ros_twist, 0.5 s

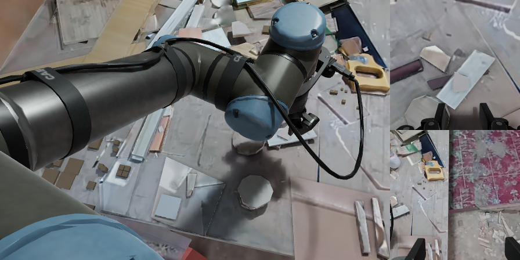R 372 -321 430, 47 2 -88, 1 -100 -2, 88. L 473 -7 96, 8 -3 -100, -50 -87 -1, 43. Camera 77 -2 767, 44 23 -86, 25 -96 -13

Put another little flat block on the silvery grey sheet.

right_twist: {linear: {x: 0.000, y: 0.000, z: 0.000}, angular: {x: 0.00, y: 0.00, z: 0.00}}
right_gripper: {position: 0.088}
left_twist: {linear: {x: 0.023, y: -0.013, z: -0.104}, angular: {x: -0.02, y: 0.00, z: 0.00}}
left_gripper: {position: 0.043}
